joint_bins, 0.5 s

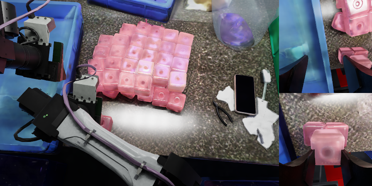R joints 62 127 119 -71 27 66, 258 151 111, 47 -7 -88, -11 -99 2, 45. L joints 9 96 94 -61 11 14, 370 264 197, 46 -11 -88, -15 -99 5, 69. Camera 111 -11 705, 38 2 -92, 6 -100 0

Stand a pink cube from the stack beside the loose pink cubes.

128 129 130 127 127 128 99 129 125 132 126 127 128 205
